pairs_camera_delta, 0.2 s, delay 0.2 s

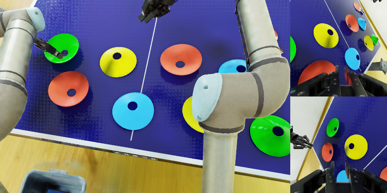R -2 -311 976, -67 48 57, 63 -3 77, 30. L -351 -169 1000, 67 43 61, 56 25 -79, 18. Camera 1023, -3 -47 -88

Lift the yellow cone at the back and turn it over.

R: position x=+0 y=+0 z=+0 grip=-1 | L: position x=+51 y=+6 z=+92 rotation rx=+8.7 ry=-10.7 rz=+19.0 grip=+1
